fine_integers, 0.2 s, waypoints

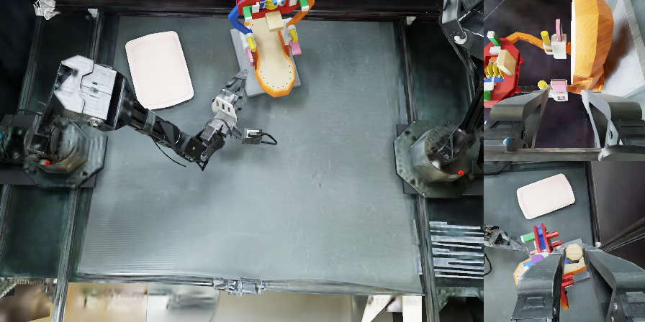R 322 -36 378, 1 70 -71, 100 -2 -2, 17. L 173 20 104, 87 -50 1, 3 3 -100, 39. Camera -284 22 937, 28 0 -96, 2 -100 1
32180,-3572,37767,-17884,-17362,-7188,1676,17273,1970,10419,-8672,15788,-15614,3923

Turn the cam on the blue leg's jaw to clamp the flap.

32160,-3564,37777,-17864,-17362,-7196,0,17788,1765,10796,-8890,15612,-15763,3954
